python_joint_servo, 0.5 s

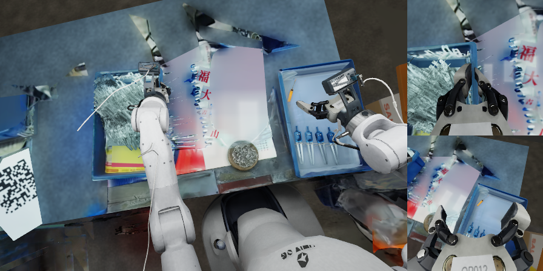R joints -77 -37 80 -136 -46 33 73, 454 -237 236, 81 14 -57, 15 -99 -2, 126. L joints 44 -85 -75 -47 80 -12 -46, 704 212 80, 70 -14 -70, -30 -95 -12, 3. Camera 347 83 896, 14 4 -99, -32 -94 -9
right.servo_j([-1.339, -0.643, 1.396, -2.367, -0.799, 0.581, 1.278])
right.gripper.move(0.126)
left.servo_j([0.765, -1.479, -1.315, -0.822, 1.396, -0.217, -0.801])
left.gripper.move(0.003)

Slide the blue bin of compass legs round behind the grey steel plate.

left.servo_j([0.763, -1.523, -1.306, -0.837, 1.397, -0.190, -0.799])
left.gripper.move(0.000)
